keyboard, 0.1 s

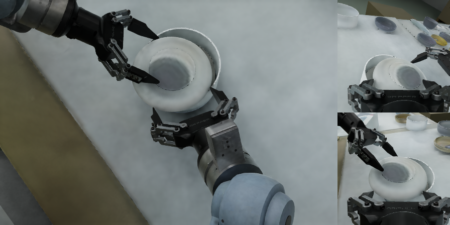R 22 864 311, -29 61 74, 93 1 36, 104. L -16 845 374, 83 53 -18, 2 -35 -94, 104. Camera 958, 0 95 31, 100 0 0

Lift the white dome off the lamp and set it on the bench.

R> a7 r8 s6 L> a8 r8 s5
